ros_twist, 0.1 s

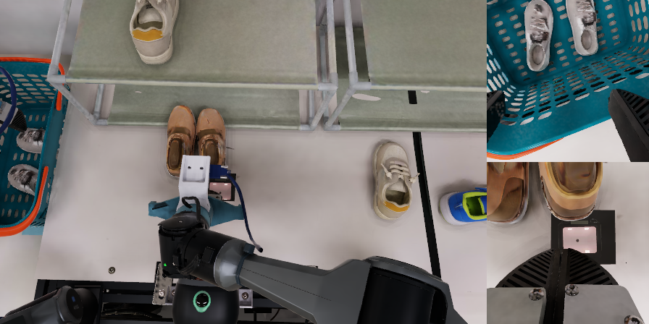R 214 58 176, 45 2 -89, -1 -100 -2, 0. L 273 429 244, 16 9 -98, 93 -35 12, 95. Camera 88 -18 846, 29 0 -96, 3 -100 0

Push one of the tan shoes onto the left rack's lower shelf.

right_twist: {linear: {x: 0.000, y: 0.000, z: 0.000}, angular: {x: 0.00, y: 0.00, z: 0.00}}
right_gripper: {position: 0.000}
left_twist: {linear: {x: -0.005, y: 0.083, z: -0.111}, angular: {x: 0.01, y: 0.12, z: -0.07}}
left_gripper: {position: 0.096}
